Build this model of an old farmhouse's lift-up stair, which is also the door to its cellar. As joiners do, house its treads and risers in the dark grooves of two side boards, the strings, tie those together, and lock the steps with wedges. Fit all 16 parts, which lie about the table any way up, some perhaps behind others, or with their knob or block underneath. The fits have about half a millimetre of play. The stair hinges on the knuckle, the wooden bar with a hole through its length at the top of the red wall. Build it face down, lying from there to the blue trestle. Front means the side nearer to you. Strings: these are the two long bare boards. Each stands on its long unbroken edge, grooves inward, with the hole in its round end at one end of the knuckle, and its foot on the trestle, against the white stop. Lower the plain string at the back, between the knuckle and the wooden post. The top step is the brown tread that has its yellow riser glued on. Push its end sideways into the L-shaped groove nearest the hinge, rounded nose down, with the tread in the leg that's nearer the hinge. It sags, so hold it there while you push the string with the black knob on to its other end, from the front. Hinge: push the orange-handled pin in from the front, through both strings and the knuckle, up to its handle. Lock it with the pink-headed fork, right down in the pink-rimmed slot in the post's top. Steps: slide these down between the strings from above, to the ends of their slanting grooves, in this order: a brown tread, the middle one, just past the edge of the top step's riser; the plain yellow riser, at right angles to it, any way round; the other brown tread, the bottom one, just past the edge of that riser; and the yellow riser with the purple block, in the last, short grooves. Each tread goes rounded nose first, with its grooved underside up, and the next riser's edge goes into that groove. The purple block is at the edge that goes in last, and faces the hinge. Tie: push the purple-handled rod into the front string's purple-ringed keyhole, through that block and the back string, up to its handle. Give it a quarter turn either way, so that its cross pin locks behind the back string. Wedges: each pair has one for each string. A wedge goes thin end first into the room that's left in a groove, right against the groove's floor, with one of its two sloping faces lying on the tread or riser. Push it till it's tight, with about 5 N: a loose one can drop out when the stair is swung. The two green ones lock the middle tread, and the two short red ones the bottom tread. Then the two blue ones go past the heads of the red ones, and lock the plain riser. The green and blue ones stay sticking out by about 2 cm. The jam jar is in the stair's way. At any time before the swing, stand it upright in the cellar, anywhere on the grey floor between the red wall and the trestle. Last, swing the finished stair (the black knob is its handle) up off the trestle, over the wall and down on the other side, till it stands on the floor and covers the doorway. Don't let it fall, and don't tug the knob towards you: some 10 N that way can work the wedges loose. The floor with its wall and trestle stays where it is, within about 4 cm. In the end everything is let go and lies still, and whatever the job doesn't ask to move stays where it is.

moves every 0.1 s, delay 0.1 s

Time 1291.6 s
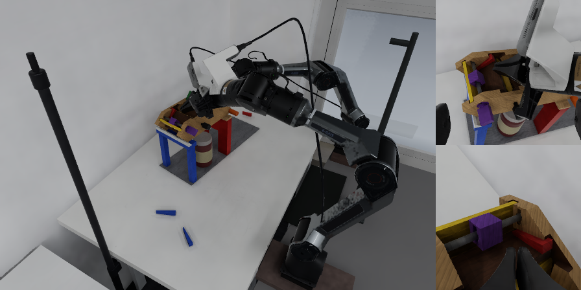C539 R474636451418557497471462588000 L496607421457546577579479557088

L484494500502495505500
L483494500501495505500
L483494500502495505500
L484494500502495505500
L483494500501495505500
L483494500502495504500
L484494500502495505500
